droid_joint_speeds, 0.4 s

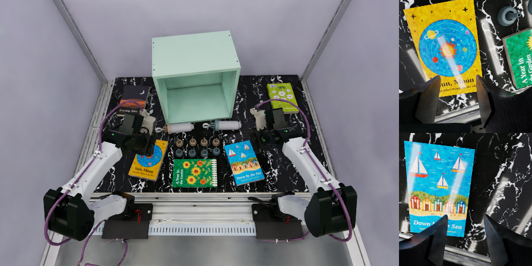R joints 10 68 50 -44 -5 -9, 250 -246 124, 45 18 -88, 36 -93 -1, 48. L joints -17 65 48 -46 2 3, 233 235 125, 45 -18 -88, -34 -94 1, 48. Camera -170 -14 957, 51 3 -86, 1 -100 -2

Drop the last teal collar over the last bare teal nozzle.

[0.00, 0.00, 0.00, 0.00, 0.00, 0.00, 0.44, -0.01, 0.00, 0.00, 0.01, 0.00, -0.01, 0.44]
